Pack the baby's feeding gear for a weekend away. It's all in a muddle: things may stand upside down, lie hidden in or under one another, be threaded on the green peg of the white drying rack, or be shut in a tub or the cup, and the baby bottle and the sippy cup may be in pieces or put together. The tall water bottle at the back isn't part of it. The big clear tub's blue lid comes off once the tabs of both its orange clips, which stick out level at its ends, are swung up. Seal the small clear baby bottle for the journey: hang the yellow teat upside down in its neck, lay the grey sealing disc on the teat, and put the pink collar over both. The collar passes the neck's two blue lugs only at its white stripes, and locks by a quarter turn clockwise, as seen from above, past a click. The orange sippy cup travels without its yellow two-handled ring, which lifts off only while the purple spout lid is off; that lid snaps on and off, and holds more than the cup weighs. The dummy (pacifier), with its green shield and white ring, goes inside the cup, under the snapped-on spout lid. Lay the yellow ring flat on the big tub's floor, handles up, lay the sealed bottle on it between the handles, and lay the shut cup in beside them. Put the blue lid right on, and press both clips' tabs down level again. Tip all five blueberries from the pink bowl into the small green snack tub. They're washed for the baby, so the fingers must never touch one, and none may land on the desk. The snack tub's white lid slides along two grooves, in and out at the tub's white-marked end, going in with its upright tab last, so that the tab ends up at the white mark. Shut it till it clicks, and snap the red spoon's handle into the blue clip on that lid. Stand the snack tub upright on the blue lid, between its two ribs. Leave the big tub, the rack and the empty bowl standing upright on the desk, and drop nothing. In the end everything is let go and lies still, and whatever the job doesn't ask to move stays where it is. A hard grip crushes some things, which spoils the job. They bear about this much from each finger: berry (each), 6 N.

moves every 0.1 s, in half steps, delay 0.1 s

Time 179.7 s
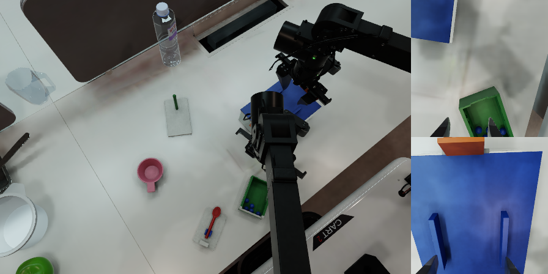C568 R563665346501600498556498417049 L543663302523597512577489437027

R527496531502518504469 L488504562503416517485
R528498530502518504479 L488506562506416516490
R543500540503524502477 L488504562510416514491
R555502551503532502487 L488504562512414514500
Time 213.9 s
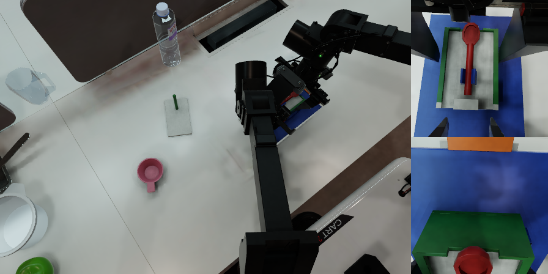C568 R561670347482597486562500421075 L547659333547578541566499425032

R532410513505488503500 L417490417487450505500
R567442516515468506500 L417490420489450505500
R592470518526450511500 L419490421490450503500
R601488527534440514500 L422490423492452504500
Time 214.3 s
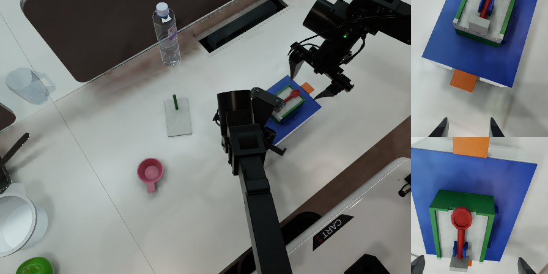C568 R570657347482598487571504430075 L532657316533583545585495448032

R598492535538436515500 L424492424492454504500
R594492534539436510500 L429494428492458504500
R590492532539438508500 L431496427490460503500
R552492524527460504500 L458498456493474503500
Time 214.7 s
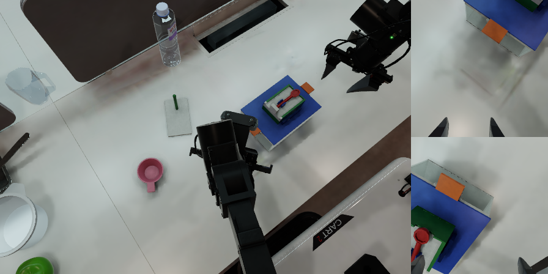C568 R591656350478598498590520462075 L519655301518586548596494474032

R515494518515480503500 L481500482496488502500
R495496514508494503500 L495502497
R495496511505498503500 L497502498
R495496511505498503500 L497502498
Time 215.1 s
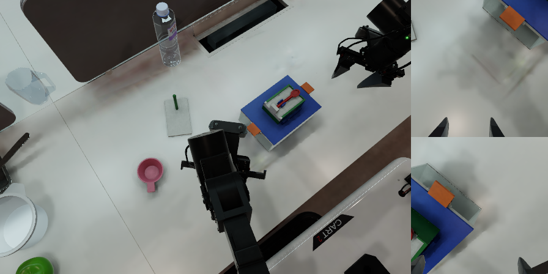C568 R596656351477597502594522474075 L515655298514587548598494482032

R495496511505498503500 L497502498
R497496508
R498498503
R498498503
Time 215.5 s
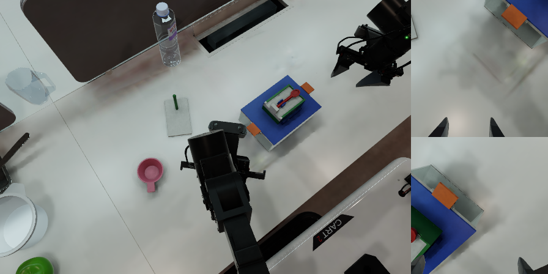C568 R595656352476597504594524476075 L515655297513587547598495482032

hold
hold
hold
hold
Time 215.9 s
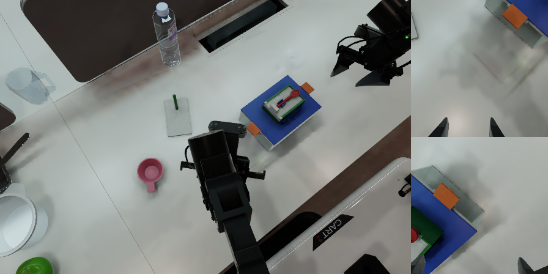C568 R595656352476597504594524476075 L514655297513587548598495482032

hold
hold
hold
hold
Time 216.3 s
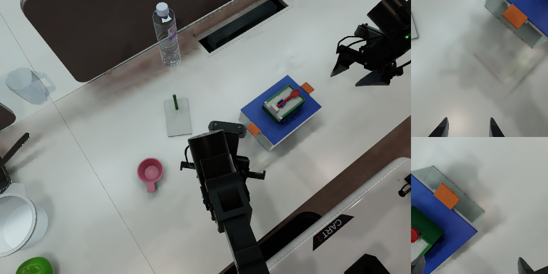C568 R595655352476597504594524476075 L514655297513587548598495482032

hold
hold
hold
hold
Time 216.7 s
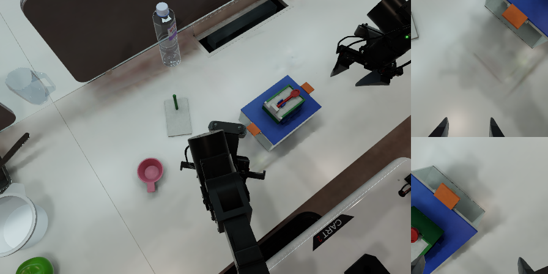C568 R595655352476597504594524476075 L514655297513587548598495482032

done
